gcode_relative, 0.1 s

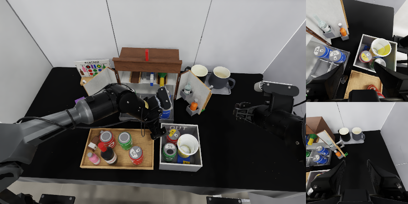R 283 -340 235, 72 -7 -69, -12 -99 -2, 61. L 283 -77 138, 13 -53 -84, -96 -27 1, 84. Camera 21 -49 638, 57 1 -82, 2 -100 0

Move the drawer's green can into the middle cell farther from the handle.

T1 G91 G1 X0.0 Y0.0 Z0.0 A0.0 B0.0 C0.0 S60.9
T2 G91 G1 X9.0 Y8.8 Z-0.2 A0.5 B-0.4 C3.8 S83.5
